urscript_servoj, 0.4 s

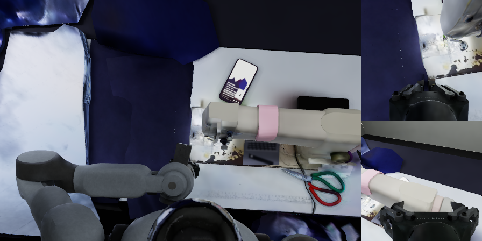R joints -143 47 111 121 54 -32 -50, 300 -457 309, 73 33 -60, 40 -92 -1, 102. L joints 36 -56 53 -125 -107 11 -87, 274 14 20, 35 -11 -93, -16 -99 5, 10. Camera 18 19 1421, 27 2 -96, 7 -100 0
servoj([-2.5029, 0.8194, 1.9333, 2.1138, 0.9425, -0.5507, -0.8662]) # right
rq_move(0) # right
servoj([0.6225, -0.9703, 0.9214, -2.1829, -1.8627, 0.1916, -1.5220]) # left
rq_move(230) # left

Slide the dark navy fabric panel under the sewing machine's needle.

servoj([0.3150, -1.1756, 1.2053, -2.0583, -2.0206, -0.1807, -1.5280]) # left
rq_move(255) # left
